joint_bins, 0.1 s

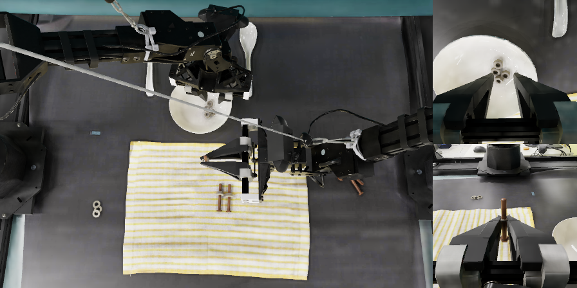R joints -1 22 43 0 -58 1, 3 27 103, 0 99 -12, 100 0 -1, 4. L joints 19 28 -5 -1 67 -59, 154 25 52, -1 -2 -100, -20 -98 2, 22. Camera -162 6 797, 27 1 -96, 2 -100 -1

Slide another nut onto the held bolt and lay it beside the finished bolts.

128 128 128 128 128 128 0 128 128 128 128 128 128 91
